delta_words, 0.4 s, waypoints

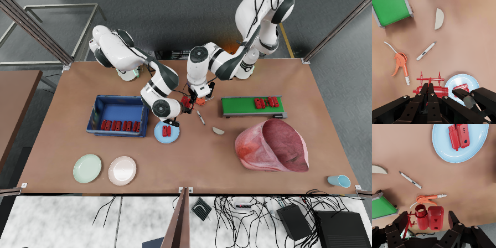R -35 768 383, 16 88 44, -95 1 33, 80. L 37 738 421, -1 100 0, -32 0 -95, 4. Camera 1056, -1 94 34, 100 2 0

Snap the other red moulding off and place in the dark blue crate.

R right 4 down 34 away 18 tipaway 0 L right 0 close 4
